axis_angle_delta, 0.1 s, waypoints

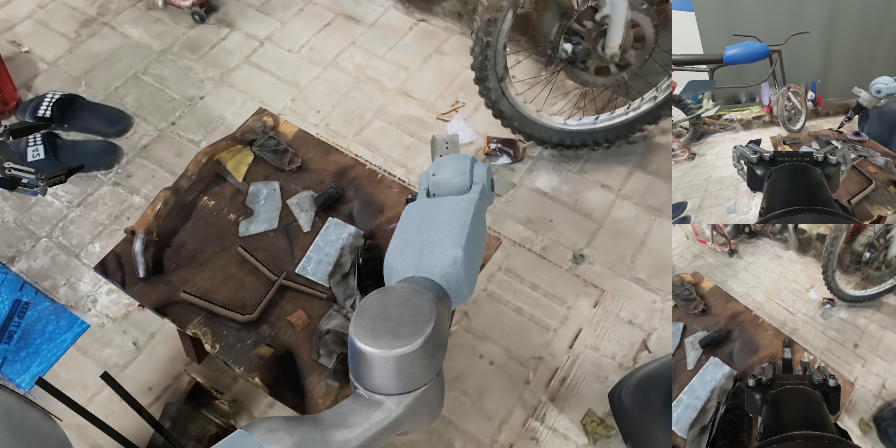R 775 -101 37, 38 30 -87, 62 -78 0, 43. L 421 333 250, 93 -25 -28, -26 -97 -1, 104. Camera 52 -421 1094, 47 33 -82, 59 -81 1

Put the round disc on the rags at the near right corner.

right position: -2.6 -1.7 5.2; rotation: -0.04 0.43 -0.90 3.0; gripper: 5.6
